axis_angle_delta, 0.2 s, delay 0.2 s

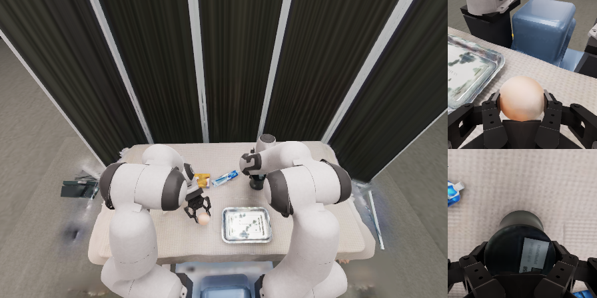R 545 -194 79, 0 0 -100, 11 -99 0, 79. L 302 105 74, -66 -40 -64, -50 86 -2, 51. Camera -84 -8 1099, 63 1 -78, 1 -100 0

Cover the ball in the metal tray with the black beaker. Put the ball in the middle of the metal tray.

right position: 0.0 0.0 0.0; rotation: 0.06 0.54 -0.84 0.1; gripper: 3.9
left position: 0.2 -6.7 0.9; rotation: -0.28 0.82 0.50 6.0; gripper: 1.1
